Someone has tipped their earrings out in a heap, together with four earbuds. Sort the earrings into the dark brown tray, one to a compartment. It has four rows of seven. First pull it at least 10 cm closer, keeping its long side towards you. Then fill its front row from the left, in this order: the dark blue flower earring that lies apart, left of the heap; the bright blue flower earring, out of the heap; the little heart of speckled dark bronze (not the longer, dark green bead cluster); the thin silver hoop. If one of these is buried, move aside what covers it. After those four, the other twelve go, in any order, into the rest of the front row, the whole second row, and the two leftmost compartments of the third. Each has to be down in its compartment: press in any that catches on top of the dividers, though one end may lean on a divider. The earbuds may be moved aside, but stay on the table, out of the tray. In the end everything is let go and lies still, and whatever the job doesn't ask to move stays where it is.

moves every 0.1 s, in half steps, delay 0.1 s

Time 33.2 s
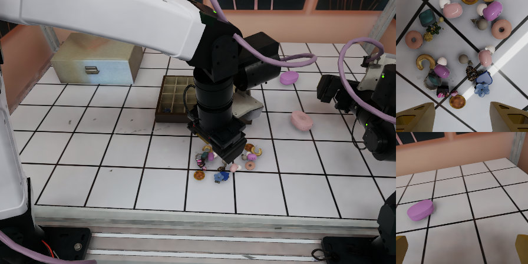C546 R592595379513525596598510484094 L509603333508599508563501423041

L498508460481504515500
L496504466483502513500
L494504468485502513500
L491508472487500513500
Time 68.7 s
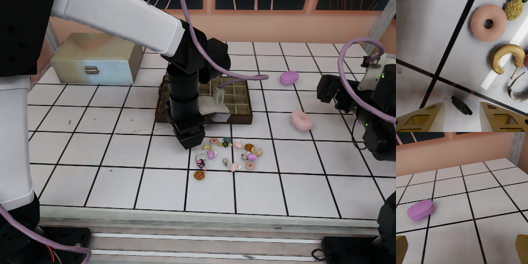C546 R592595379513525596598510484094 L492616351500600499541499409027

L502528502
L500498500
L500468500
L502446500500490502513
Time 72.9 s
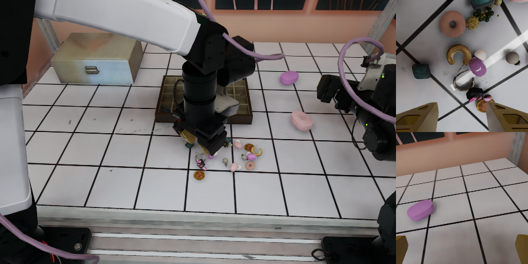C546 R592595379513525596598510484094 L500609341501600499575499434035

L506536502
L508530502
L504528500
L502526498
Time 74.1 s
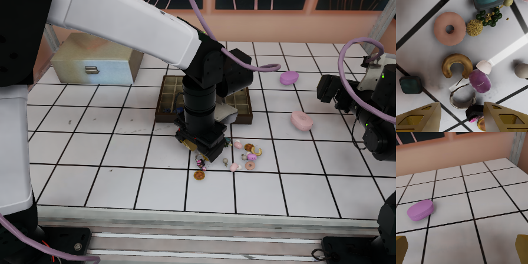C546 R592595379513525596598510484094 L500615341502600500576498435031

L500532498
L500528498
L500524498
L498520498
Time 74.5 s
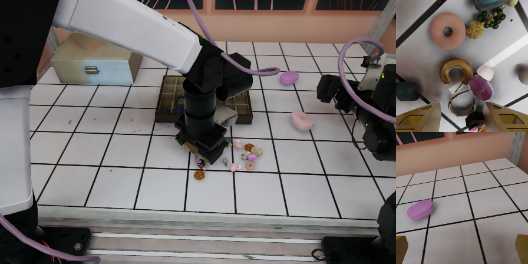C546 R592595379513525596598510484094 L501617341502600500576498435031

L498520498
L498516498
L498510498
hold
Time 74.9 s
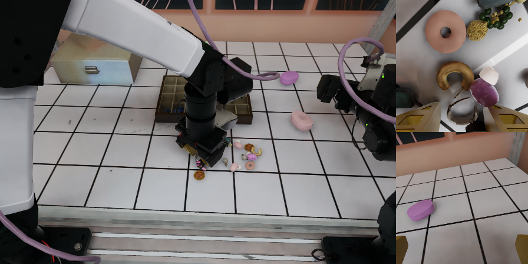C546 R592595379513525596598510484094 L500619341501600499576499435031

hold
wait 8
L498504500498498500495
L498504502498498500495
L496504502498498500495
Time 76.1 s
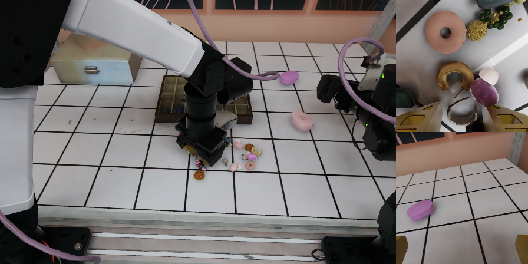C546 R592595379513525596598510484094 L500619341501600499576499435028

L496504502498498502495
L496504502498498502495
L496504502500498502495
L498504504500498500495
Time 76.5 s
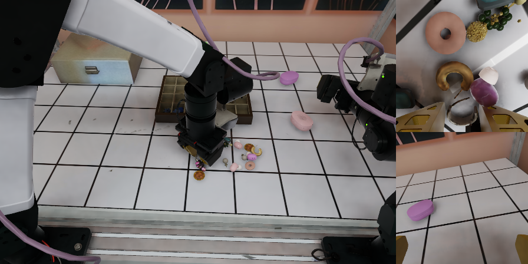C546 R592595379513525596598510484094 L501619341501600499576499435024

L498502504500498500495
L494500506498498500509
L490496508
L490486508
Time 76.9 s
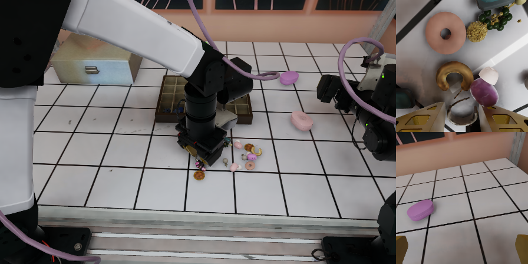C546 R592595379513525596598510484094 L501619341501600499576499435024

L490474510
L490432510
L490390508
L494394506
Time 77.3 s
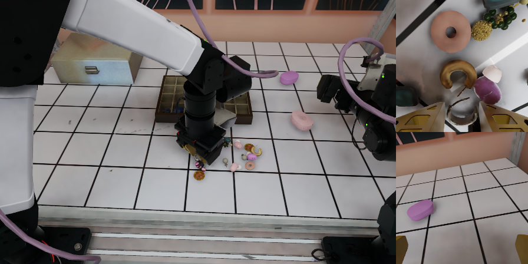C546 R592595379513525596598510484094 L500617341501600498577498436024

L492414502
L484442495
L482456495
L488458501
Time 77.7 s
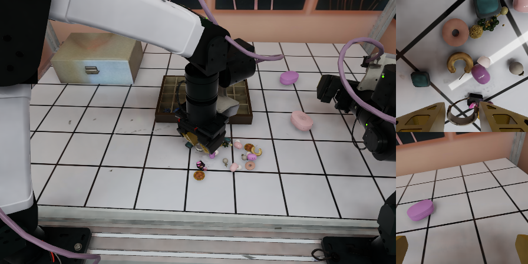C546 R592595379513525596598510484094 L501611342500600498577498436024

L492458502
L496460504
L500470504
L500484502
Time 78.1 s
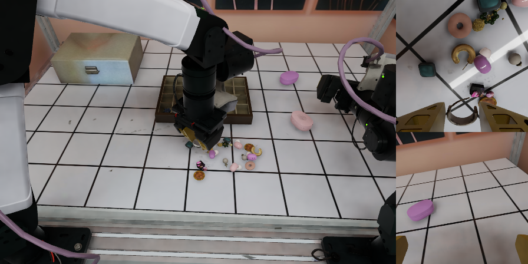C546 R592595379513525596598510484094 L500606342501600498577498436024

hold
L498504500
L500504500
L502504502
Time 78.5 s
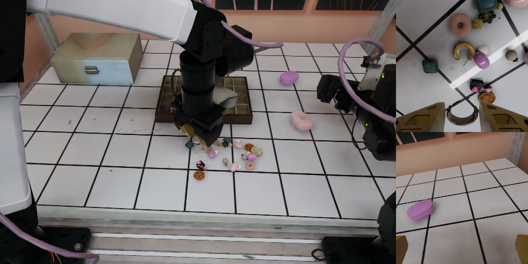C546 R592595379513525596598510484094 L499605342501600498576498435024

L502504502
L502504500
L502504500
L502504500
L502504500
L502504502
L503504530502502500500
L507502560502504500500
L508504574502506502500
L504510578498508504500
L497516572496512508500
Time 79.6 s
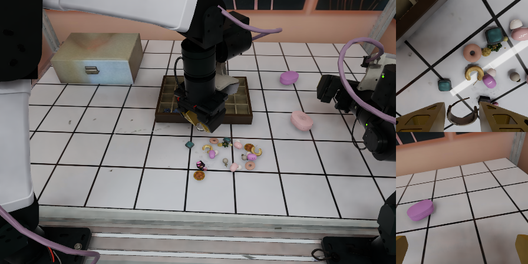C546 R592595379513525596598510484094 L502603352505600501576497435024

L497516562494512510500
L497514564494512508500
L495514562494512510500
L493516558494510508500
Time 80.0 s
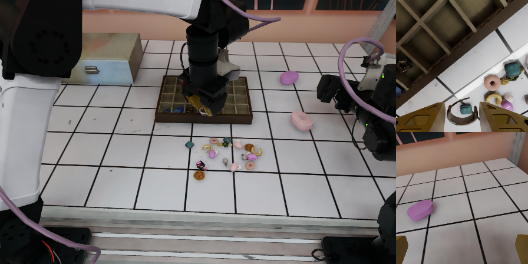C546 R592595379513525596598510484094 L503603365505600502574498433024

L490518533494508510500
L487528521492508510500
L491534516492508510500
L495538522494508508500
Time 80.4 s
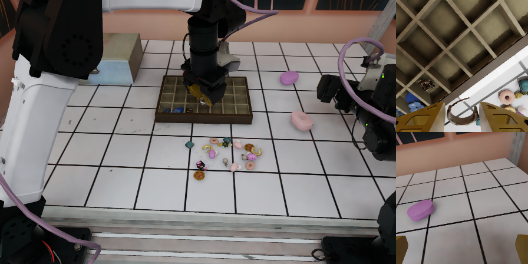C546 R592595379513525596598510484094 L504603373504600502572498431024

L493540520494506508500
L491534516494504508500
L493530514494504506500
L494526510496504506500
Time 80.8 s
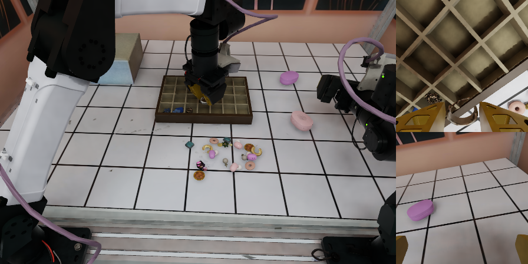C546 R592595379513525596598510484094 L504606376504600501571498429024

L492530502494502506500
L492536498494502506500
L494540496494502506500
L494540496494502506500
